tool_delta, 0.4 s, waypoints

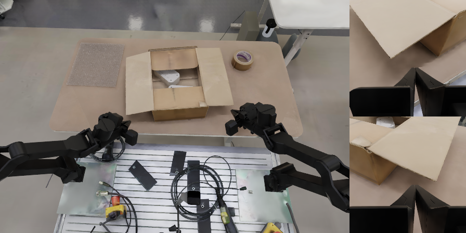R 248 809 422, -47 49 73, 84 0 54, 0. L -208 830 381, 46 55 70, 86 -7 -51, 0. Camera 904, -1 90 44, 100 1 0

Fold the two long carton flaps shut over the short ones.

R479501514500500500501 L489496517501501500500
